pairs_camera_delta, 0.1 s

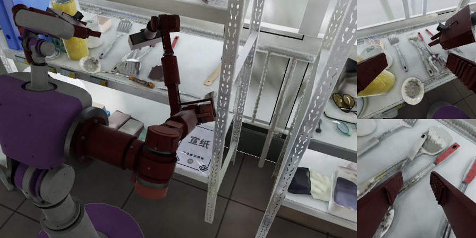R -155 -338 1454, -22 6 97, 92 -33 23, 44. L -360 -367 1289, 55 -4 83, 72 53 -45, 92. Base. Head 0 46. Camera 867, 0 -70 -71

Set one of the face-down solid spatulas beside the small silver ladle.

R: position x=+47 y=-28 z=+33 rotation rx=+0.8 ry=+8.8 rz=+12.0 grip=+1 | L: rotation rx=+0.0 ry=+0.1 rz=+0.0 | base forward=+0 left=+0 turn_left=+0.0 | head pan=+0.0 tilt=-0.1
